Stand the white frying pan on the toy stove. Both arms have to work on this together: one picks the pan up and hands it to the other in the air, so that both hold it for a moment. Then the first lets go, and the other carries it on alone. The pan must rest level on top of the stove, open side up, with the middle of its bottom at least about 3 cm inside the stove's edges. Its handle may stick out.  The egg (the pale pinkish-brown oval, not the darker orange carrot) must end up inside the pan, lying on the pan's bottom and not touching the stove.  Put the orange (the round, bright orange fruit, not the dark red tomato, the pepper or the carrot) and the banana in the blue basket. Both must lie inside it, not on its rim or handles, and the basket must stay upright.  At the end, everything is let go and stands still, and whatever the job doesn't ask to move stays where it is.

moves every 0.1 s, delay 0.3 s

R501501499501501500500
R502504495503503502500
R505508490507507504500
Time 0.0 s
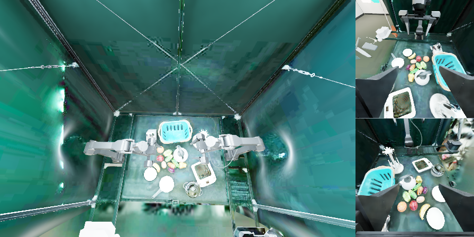C563 R475741304577563496493501400086 L526728309422563494492500600086

R507512485510511505500
R508517481513515507500
R509521476516518508500
R509524472519522509500
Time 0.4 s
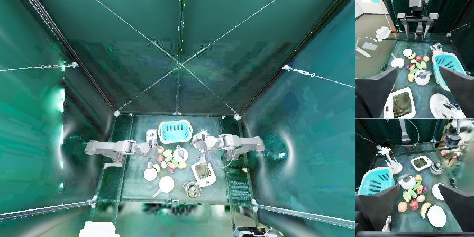C563 R477745301574567494484509402086 L526728309422563494492500600086

R508528468521525509500
R506531465522528510500
R504532462523530510500
R501534460524532510500
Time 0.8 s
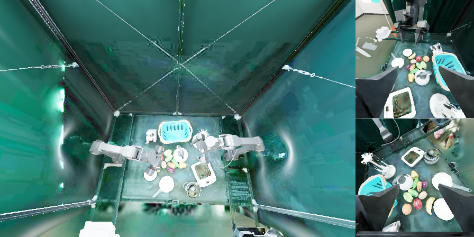C563 R480755290562578492454528416086 L526728309422563494492500600086

R498535459524534510500
R495537459524535510500
R492536460523536510500
R489536460522536510500
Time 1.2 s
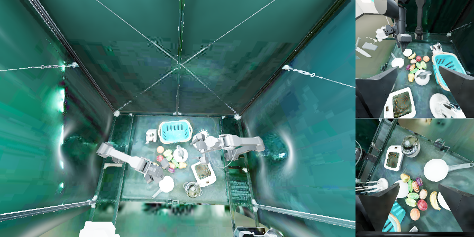C563 R480769274547588494419540456086 L526728309422563494492500600086

R487535463521536510500
R485534466520535509500
R484531469519533508500
R484529472517530508500
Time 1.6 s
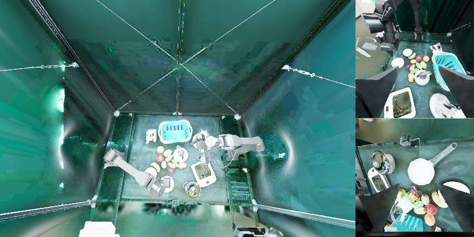C563 R475784259532595502406532514086 L526728309422563494492500600086

R484526476515527507500
R486521481512523506500
R488517485510518505500
R491512489507513503500
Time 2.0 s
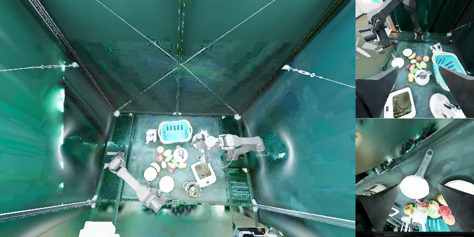C563 R468796248524596513420513558086 L526728309422563494492500600086

R495507494504508502500
R498503498502504501500
hold
hold
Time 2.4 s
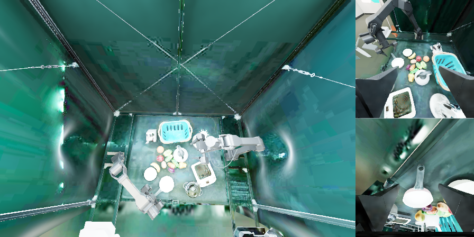C563 R464802243523596518432502574086 L526728309422563494492500600086

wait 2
R501505501500500500468
R500512502500501500468
R499513504501501500481
R501513503
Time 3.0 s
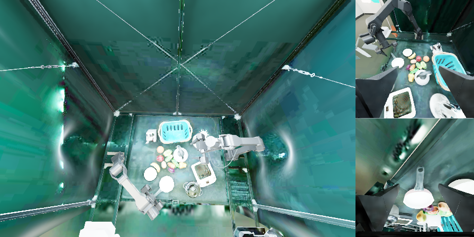C563 R464802243523596518433501574072 L526728309422563494492500600086

R501513501
R502515501
R502514502
R502510501
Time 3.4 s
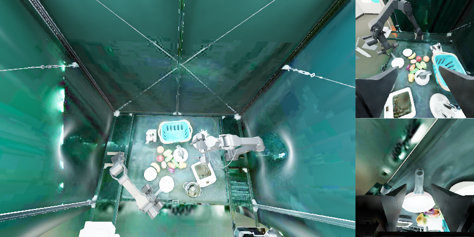C563 R464807244523595519434501575053 L526728309422563494492500600086

R501506501
R500503501500500500460
R499502501500500500460
R499501500500500500461
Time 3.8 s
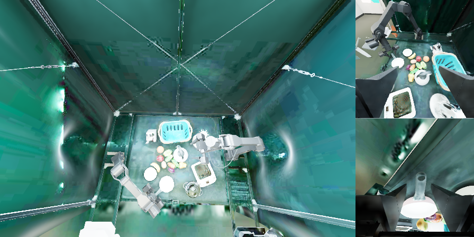C563 R465811245523595519434501575053 L526728309422563494492500600086

R500500500500500500482
R500499500500500500485
R500500501500500500485
R500500500500500500485
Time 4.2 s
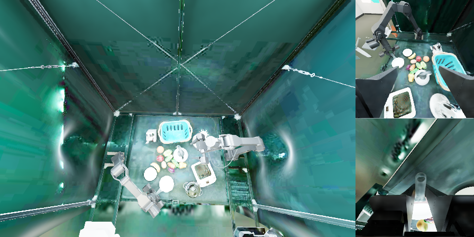C563 R465812245523595519434501575016 L526728309422563494492500600086

R499487500500501500490
R498473499
R502463502500509501490
R506462506500516502490
R517462516501519503490
R525463523502518503490
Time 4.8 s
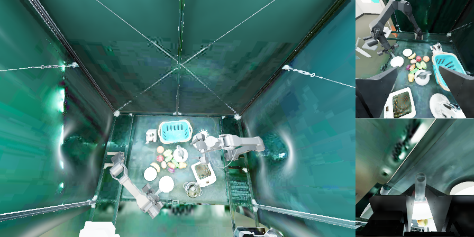C563 R464805245523596518436501577016 L526728309422563494492500600086

R530464528502518502490
R531464528501519501490
R518480517501512501490
R506493506500504500490
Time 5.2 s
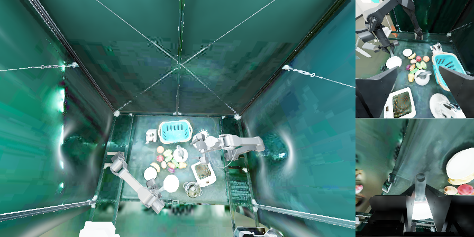C563 R474788253523596514460497591016 L526728309422563494492500600086

hold
hold
hold
hold
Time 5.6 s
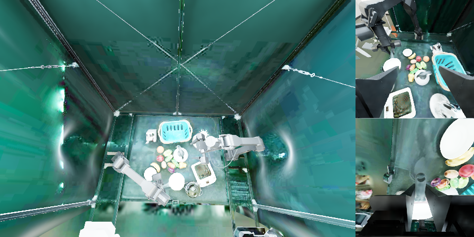C563 R478783257524596511470496595016 L526728309422563494492500600086

hold
L499502498501499499500
L495506493505495496500
L490513487509489493500
L486520480514484490500
L483526474517479487500
L483532468520474485500
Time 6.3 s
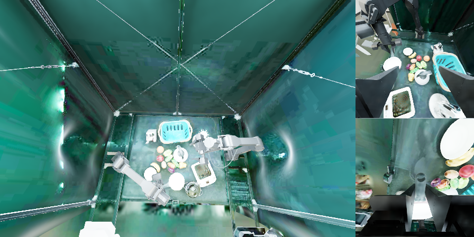C563 R479783257524596511469497595016 L524730307426567493486495599086

L485537464521471485500
L488542460521467484500
L490543459521465484500
L495544460520465484500
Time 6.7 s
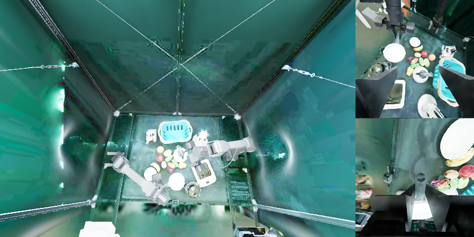C563 R479783257524596511469497595016 L517743294444582489450477584086

L499544460518466484500
L503543463516467485500
L505538469514470487500
L506531476511475490500
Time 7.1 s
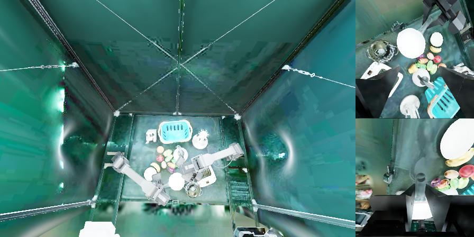C563 R479783257524596511469497595016 L515758279467594491416475548086

L506524482507481492500
L503514490504489495500
L501505496502496498500
hold
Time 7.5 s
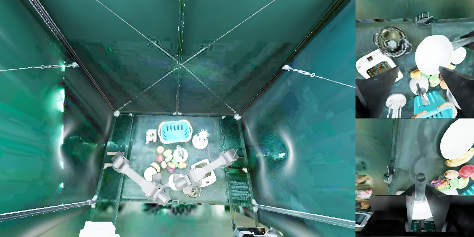C563 R479783257524596511469497595016 L517774267487599499401488505086

hold
hold
hold
hold
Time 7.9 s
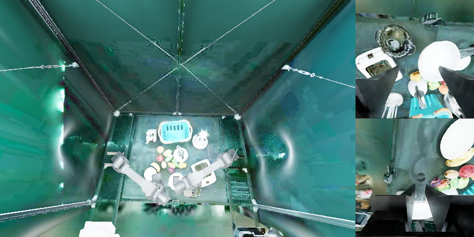C563 R479783257524596511469497595016 L518775266489599500401489501086

L499503500500500500460
L499507500500500500460
L499508501500500500464
L499507501500500500486
L499505500500500500507
L500505500
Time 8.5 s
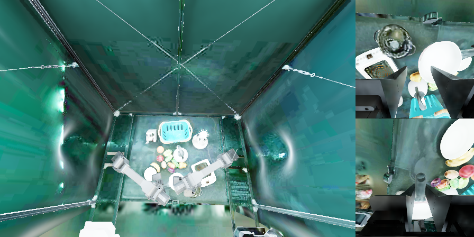C563 R479783257524596511469497595016 L517778266490599500401490501029

L500505500
L500505501
L499504501
L500504500
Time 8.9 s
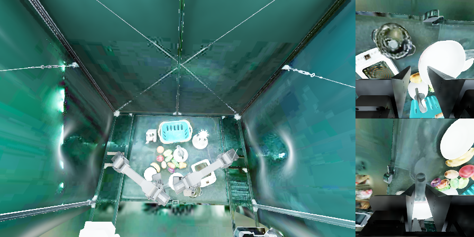C563 R479783257524596511469497595016 L517780266490599500401490501035

L500505499
L500504500
L500504501
L500504500
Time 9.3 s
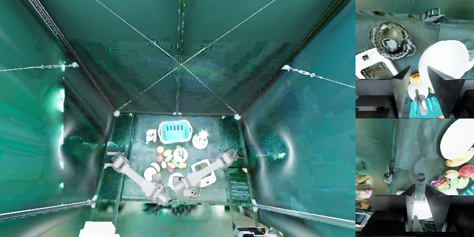C563 R479783257524596511469497595016 L517781266490599500401490502035

L500505500
L499504500
L499502500499500501464
L500501501499500500464
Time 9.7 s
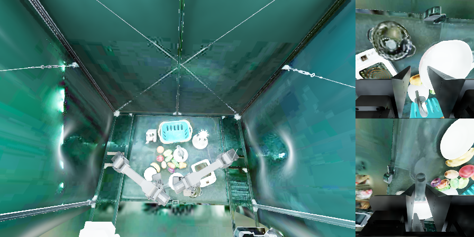C563 R479783257524596511469497595016 L517783266490599500401490502035

L500500500500500500479
hold
hold
hold
